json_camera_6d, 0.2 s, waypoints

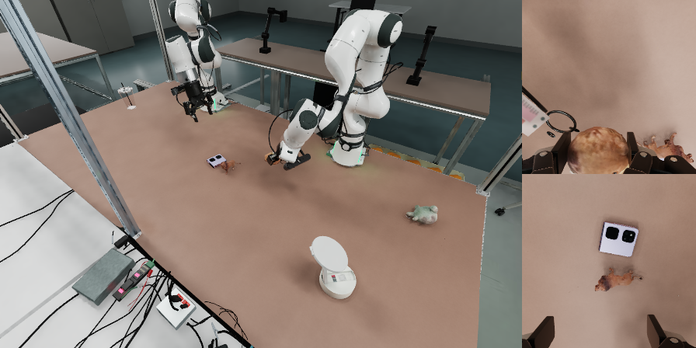R -271 -265 1217, 25 84 49, 62 -52 58, 89. L 68 -62 1180, -28 35 89, -83 38 -41, 57. Camera 892, 0 -75 -66
{"right": {"position": [-0.271, -0.265, 1.217], "rotation": [-0.742, -0.161, 0.651, 0.624, -0.523, 0.581], "gripper": 0.089}, "left": {"position": [0.068, -0.062, 1.180], "rotation": [0.481, 0.857, -0.185, -0.831, 0.378, -0.407], "gripper": 0.057}}

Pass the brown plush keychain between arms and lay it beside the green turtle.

{"right": {"position": [-0.271, -0.266, 1.220], "rotation": [-0.742, -0.163, 0.650, 0.624, -0.522, 0.581], "gripper": 0.089}, "left": {"position": [0.117, -0.055, 1.171], "rotation": [0.413, 0.878, -0.240, -0.880, 0.317, -0.353], "gripper": 0.016}}
